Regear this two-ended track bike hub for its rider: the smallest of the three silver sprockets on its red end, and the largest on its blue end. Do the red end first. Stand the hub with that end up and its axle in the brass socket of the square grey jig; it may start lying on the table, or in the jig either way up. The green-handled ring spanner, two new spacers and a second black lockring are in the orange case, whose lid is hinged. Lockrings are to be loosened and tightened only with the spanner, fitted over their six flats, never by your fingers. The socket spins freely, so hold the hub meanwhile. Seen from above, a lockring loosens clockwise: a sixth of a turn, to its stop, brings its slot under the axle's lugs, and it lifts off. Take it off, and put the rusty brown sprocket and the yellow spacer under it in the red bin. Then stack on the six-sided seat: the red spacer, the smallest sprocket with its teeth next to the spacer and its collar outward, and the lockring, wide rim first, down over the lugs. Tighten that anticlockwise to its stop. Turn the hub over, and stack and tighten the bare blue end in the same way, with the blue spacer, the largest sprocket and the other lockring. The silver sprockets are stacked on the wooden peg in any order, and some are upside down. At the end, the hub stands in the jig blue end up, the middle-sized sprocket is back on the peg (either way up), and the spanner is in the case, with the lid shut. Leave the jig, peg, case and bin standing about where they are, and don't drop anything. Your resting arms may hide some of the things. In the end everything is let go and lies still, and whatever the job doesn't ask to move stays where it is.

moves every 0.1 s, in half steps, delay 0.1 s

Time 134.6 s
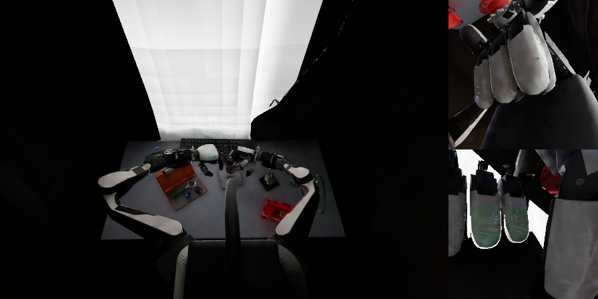C556 R507759395426479436565499424021 L487747382550569448582481554038

L440534488488460505500
L444532487488462505500
L448530489491462505500
L451530489491462505500
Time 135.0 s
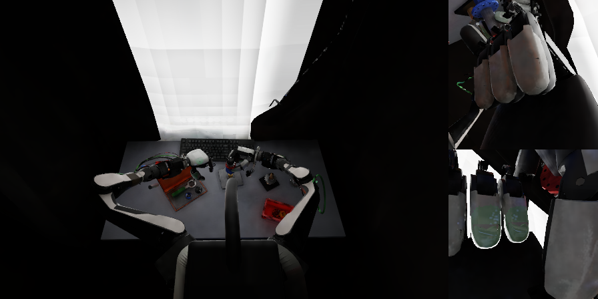C556 R507759395426479436565499424021 L476754382559570460566486574038

L456528488490462503500
L457528489490462506500
L458528491492460506500
L460526490492460506500
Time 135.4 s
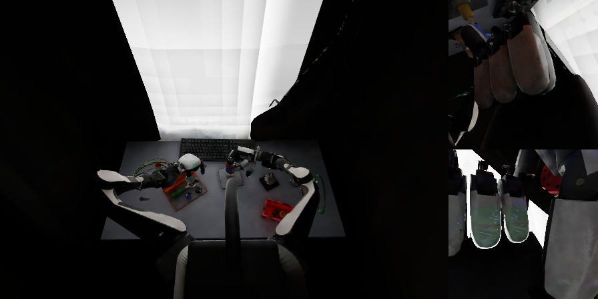C556 R507759395426479436565499424021 L466760381564572474546492589038

L463526487492460506500
L467524489494462508500
L470524489495462507500
L471524488495464507500
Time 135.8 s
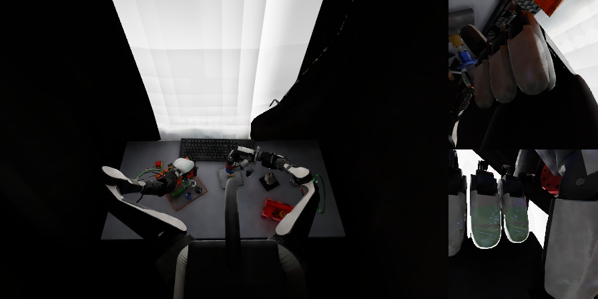C556 R507759395426479436565499424021 L458765380563576489521497598038

L471524488495464507500
L474524485495464507500
L474524485496464508500
L474524485496462508500
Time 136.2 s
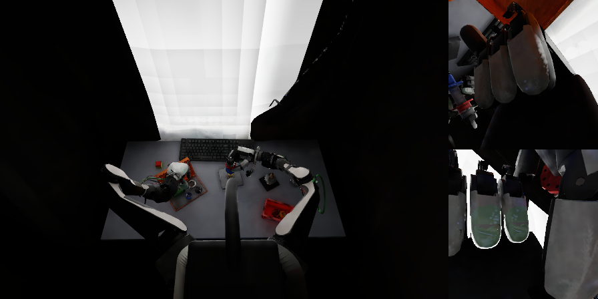C556 R507759395426479436565499424021 L450769378559581503497499600038

L477522485495462510495
L480520486495462510495
L482518489496464508500
L481518487496464508500
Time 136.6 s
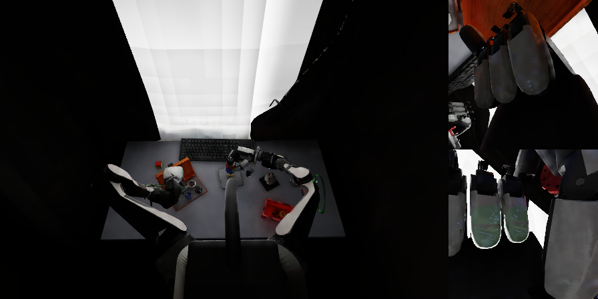C556 R507759395426479436565499424021 L443773376549586514472500596036

L481516487495464510500
L484514487495466510500
L496510493497478505500
L499514496500486503500
